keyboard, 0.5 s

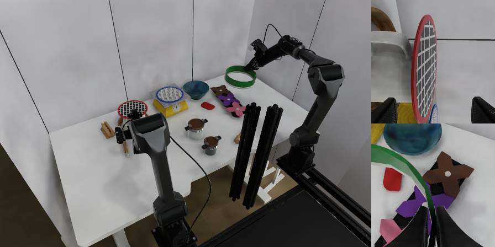R 291 616 1110, -59 71 39, 56 0 83, 6. L -222 731 878, -27 17 95, -4 -99 17, 58. Camera 848, 0 66 75, 100 0 0

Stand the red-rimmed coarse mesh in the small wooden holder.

R> x6 L> a6 f4 w27
